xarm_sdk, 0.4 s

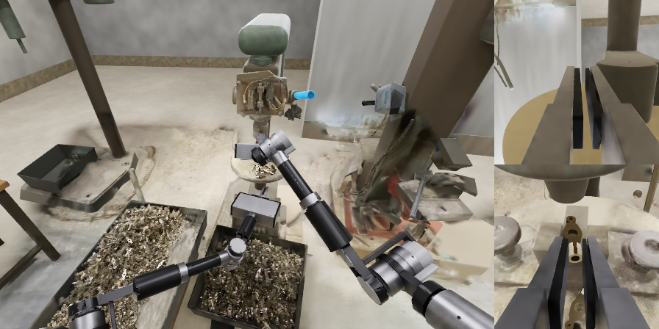R 865 -51 562, 87 -7 -49, -8 -100 -1, 7. L 797 -73 420, 93 -34 -12, 34 94 1, 3. Base. Camera 140 0 1038, 80 0 -60, 0 -100 0
right.set_servo_cartesian([864.8, -51.3, 561.6, -179.2, -60.6, -5.3])
right.set_gripper_position(70)
left.set_servo_cartesian([797.1, -72.9, 419.8, 176.2, 82.9, 156.2])
left.set_gripper_position(30)
base.move(0.0, 0.0, 0.0)

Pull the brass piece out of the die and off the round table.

right.set_servo_cartesian([828.3, -48.9, 575.3, -178.9, -60.3, -5.7])
right.set_gripper_position(15)
left.set_servo_cartesian([814.7, -78.4, 418.9, 176.3, 82.7, 156.2])
left.set_gripper_position(20)
